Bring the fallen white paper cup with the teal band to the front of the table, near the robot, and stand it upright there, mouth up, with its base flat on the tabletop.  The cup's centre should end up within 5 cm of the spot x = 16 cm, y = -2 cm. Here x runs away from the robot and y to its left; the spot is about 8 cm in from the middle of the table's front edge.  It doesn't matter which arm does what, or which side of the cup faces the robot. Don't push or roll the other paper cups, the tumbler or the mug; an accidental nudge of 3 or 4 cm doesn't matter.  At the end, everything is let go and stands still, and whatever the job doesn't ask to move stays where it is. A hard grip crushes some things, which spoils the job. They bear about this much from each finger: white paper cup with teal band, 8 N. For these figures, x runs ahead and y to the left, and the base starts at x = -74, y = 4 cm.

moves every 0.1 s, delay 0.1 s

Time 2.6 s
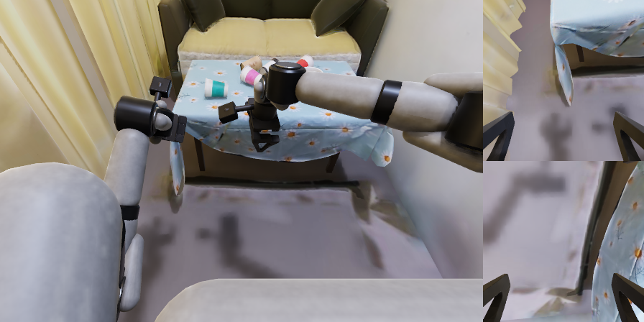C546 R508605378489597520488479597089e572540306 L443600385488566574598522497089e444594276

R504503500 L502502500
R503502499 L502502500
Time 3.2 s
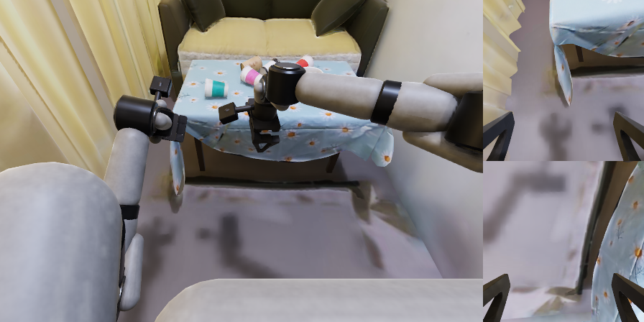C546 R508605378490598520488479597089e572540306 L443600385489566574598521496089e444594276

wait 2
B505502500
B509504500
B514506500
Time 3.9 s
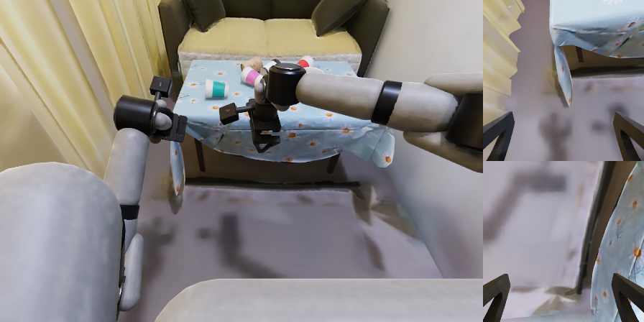C546 R509605378491598520488479597089e572540306 L443600385489566574598521496089e444594276

B518507500
B518507500
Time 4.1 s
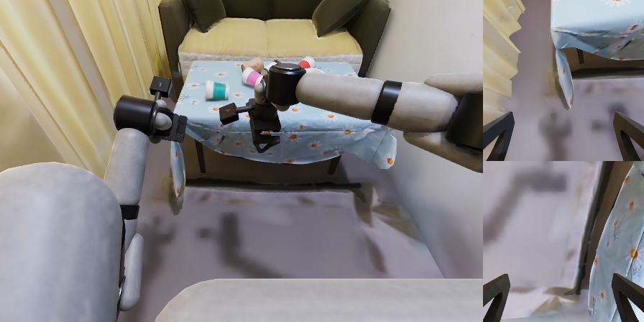C546 R509605378491598520488479597089e572540306 L443600385489566574598521496089e444594276

B518508500
B518508500
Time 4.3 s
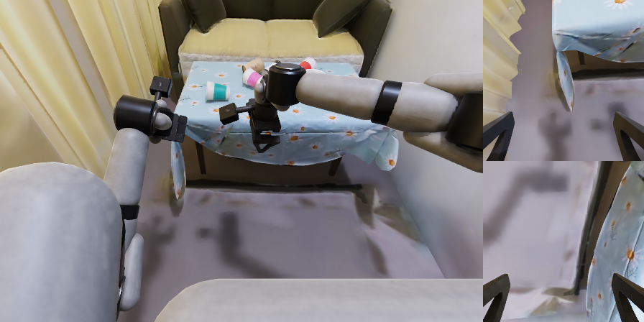C546 R509605378491598520488479597089e572540306 L443600385489566574598521496089e444594276

B518508500
B518508500
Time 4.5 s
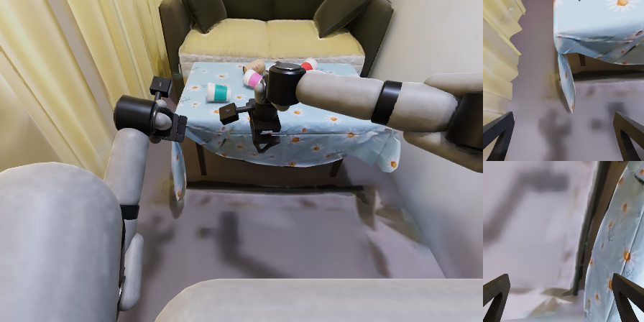C546 R509605378491598520488479597089e572540306 L443600385489566574598521496089e444594276

B518508500
B518507500
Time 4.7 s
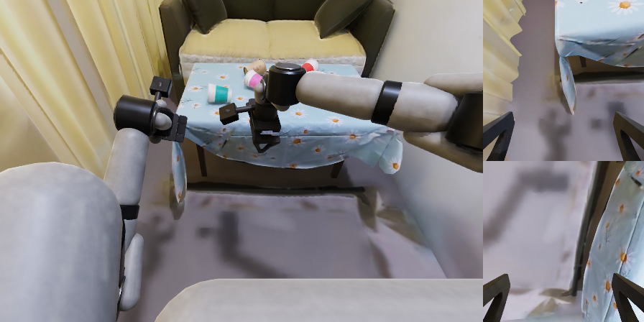C546 R509605378491598520488479597089e572540306 L443600385489566574598521496089e444594276

B518507500
B518507500
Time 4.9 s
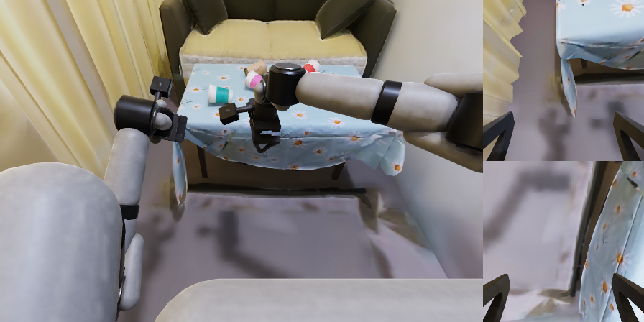C546 R509605378491598520488479597089e572540306 L443600385489566574598521496089e444594276

B518508500
B518508500
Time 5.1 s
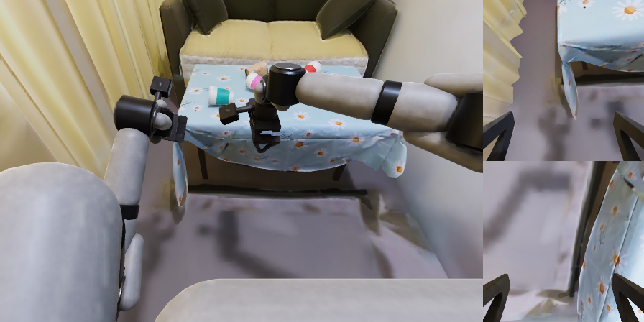C546 R509605378491598520488479597089e572540306 L443600385489566574598521496089e444594276

B518508500
B518508500
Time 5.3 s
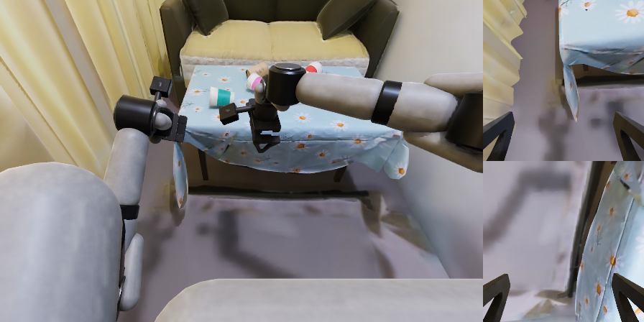C546 R509605378491598520488479597089e572540306 L443600385489566574598521496089e444594276

B518507500
B518507500
